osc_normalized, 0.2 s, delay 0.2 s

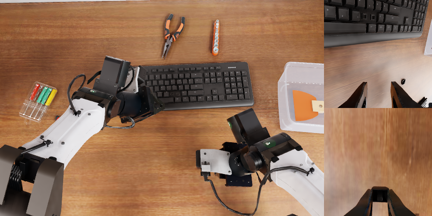R 173 -125 64, 1 32 -95, 100 -2 0, 16. L 335 28 103, 17 -67 -72, 6 -73 69, 25. Camera 27 35 897, 36 -2 -93, -3 -100 1

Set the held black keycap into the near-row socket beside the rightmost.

[0.031, 0.070, 0.079, 0.224, 0.008, 0.005, 0.75, -0.081, 0.025, 0.038, -0.215, 0.013, 0.009, 0.45]
